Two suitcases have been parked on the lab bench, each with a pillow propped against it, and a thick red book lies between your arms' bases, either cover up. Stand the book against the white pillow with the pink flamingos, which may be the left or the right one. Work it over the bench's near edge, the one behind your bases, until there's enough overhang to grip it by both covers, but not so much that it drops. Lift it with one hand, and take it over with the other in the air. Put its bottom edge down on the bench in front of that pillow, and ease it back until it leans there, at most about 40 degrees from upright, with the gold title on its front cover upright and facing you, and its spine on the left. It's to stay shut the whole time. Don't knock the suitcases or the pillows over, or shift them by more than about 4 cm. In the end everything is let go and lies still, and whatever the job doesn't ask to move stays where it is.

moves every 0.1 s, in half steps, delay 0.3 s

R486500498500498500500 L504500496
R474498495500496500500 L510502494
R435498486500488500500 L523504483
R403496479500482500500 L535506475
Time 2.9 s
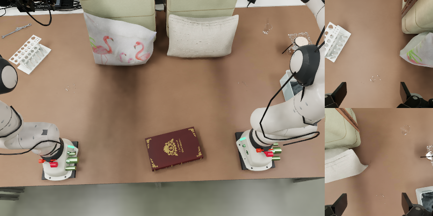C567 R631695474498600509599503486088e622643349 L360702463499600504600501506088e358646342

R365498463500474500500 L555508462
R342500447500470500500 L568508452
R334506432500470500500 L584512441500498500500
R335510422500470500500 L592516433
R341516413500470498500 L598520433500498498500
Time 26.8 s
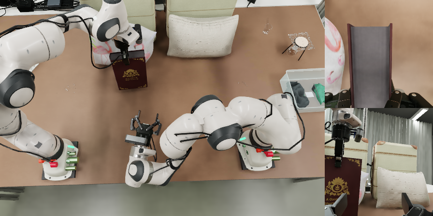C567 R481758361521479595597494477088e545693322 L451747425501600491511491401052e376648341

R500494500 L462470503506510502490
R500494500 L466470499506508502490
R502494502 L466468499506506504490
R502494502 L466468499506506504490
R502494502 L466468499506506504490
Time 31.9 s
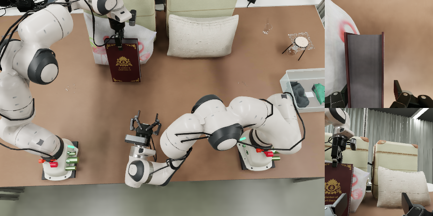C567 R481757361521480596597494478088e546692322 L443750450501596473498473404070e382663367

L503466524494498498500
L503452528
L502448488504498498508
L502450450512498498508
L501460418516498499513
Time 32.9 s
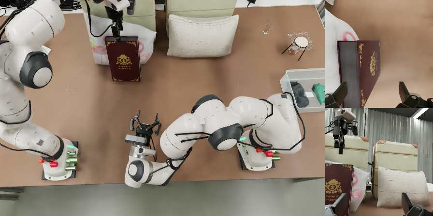C567 R481757361521480596597494478088e546692322 L445727445503598479496479402086e380657360

L488546488502494502500
L492546496
L492544498
L494540498
L492534498
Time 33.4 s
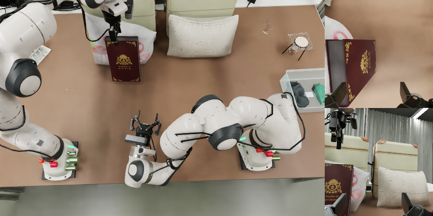C567 R481757361521480596597494478088e546692322 L444724438503598482497483402088e376651350

L492524496
L492514496
L494504498
hold
hold
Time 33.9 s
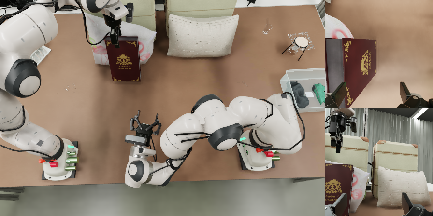C567 R481757361521480596597494478088e546692322 L444729438503599483499483401088e376651350

hold
hold
hold
hold
hold
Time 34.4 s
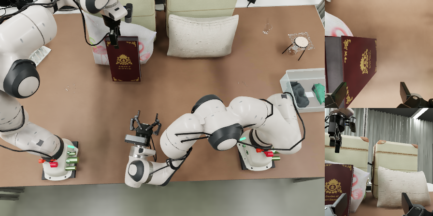C567 R481757361521480596597494478088e546693322 L443729438503599483499483401088e375651349

hold
hold
hold
hold
hold
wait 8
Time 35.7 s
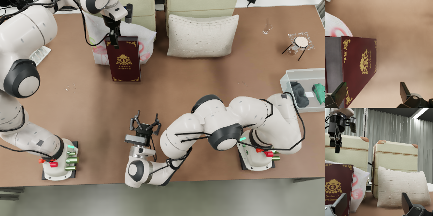C567 R481757361521480596597494478088e545693322 L443729438503599483499483401088e376651349

done
